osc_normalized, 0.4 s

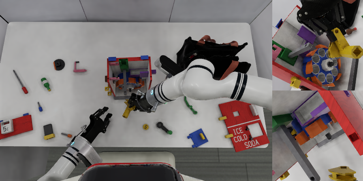R 276 -2 149, -4 47 -88, -46 -79 -40, 14. L 259 106 94, 78 -49 -40, -58 -31 -75, 30. Camera 147 -11 866, 25 0 -97, -1 -100 0

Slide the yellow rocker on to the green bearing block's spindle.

[0.017, 0.053, 0.174, -0.181, -0.189, 0.352, 1.00, 0.000, 0.000, -0.002, 0.002, 0.000, -0.003, -0.04]
